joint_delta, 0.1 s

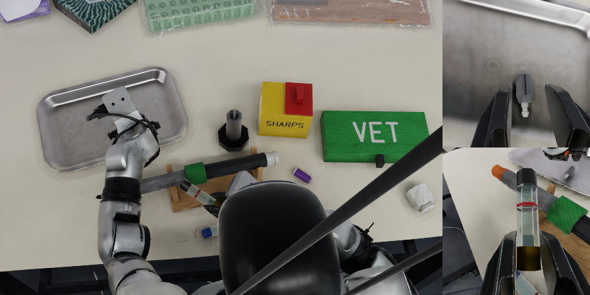R joints -23 -20 27 -47 43 65 -3, 226 56 112, 47 80 -37, 85 -53 -7, 18. L joints -56 29 -12 32 -66 41 41, 449 202 55, 73 16 -66, 35 -92 16, 27. Camera -104 74 908, 48 -5 -87, -11 -99 0

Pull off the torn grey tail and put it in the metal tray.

R405547568559511585490482
